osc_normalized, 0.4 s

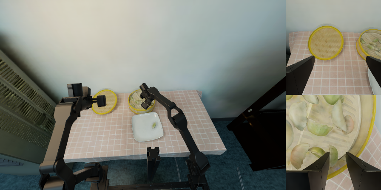R 521 -72 85, 44 -12 -89, 62 -67 40, 26. L 349 300 345, 75 -1 -66, 0 -100 2, 85. Camera -94 16 855, 67 -2 -74, -6 -100 -3

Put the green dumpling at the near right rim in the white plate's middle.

[0.034, -0.011, -0.082, -0.001, 0.001, -0.001, 0.42, 0.000, 0.000, 0.000, 0.000, 0.000, 0.000, -0.99]
